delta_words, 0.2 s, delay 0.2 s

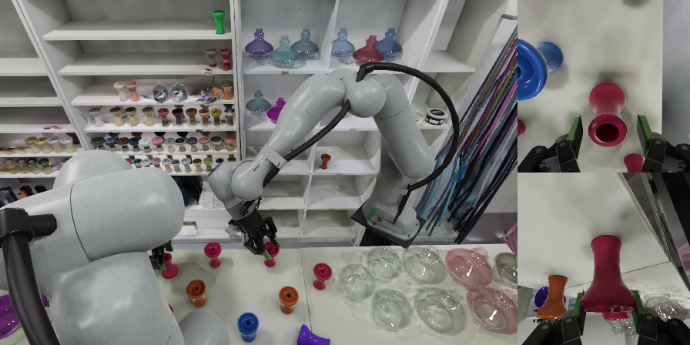R 47 848 587, 54 76 -35, 54 1 84, 55. L -312 850 556, -1 100 1, 10 -1 100, 68. Camera 1136, 0 65 76, 100 0 0

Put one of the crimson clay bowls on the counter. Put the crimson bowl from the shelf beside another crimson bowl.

R right 0 tipaway 0 close 40 L near 3 tipaway 0 open 1
